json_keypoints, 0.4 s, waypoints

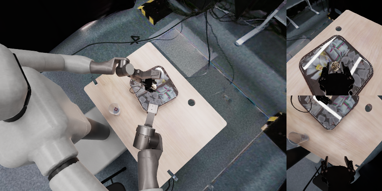R 261 -255 172, 12 8 -99, 56 -83 0, 69. L 481 -63 82, 42 -49 -77, -75 -66 0, 49. Camera 215 -285 1020, 18 23 -96, 78 -63 0
{"right": {"points": [246.7, -264.5, 290.2, 236.4, -217.6, 171.6, 286.1, -291.5, 171.5]}, "left": {"points": [430.8, -5.2, 174.1, 455.6, -85.9, 82.2, 507.3, -40.9, 82.2]}}

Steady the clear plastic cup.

{"right": {"points": [246.6, -264.4, 290.3, 236.1, -217.2, 171.7, 286.3, -291.7, 171.6]}, "left": {"points": [415.9, 17.2, 232.9, 432.6, -70.9, 141.3, 500.8, -11.7, 141.3]}}
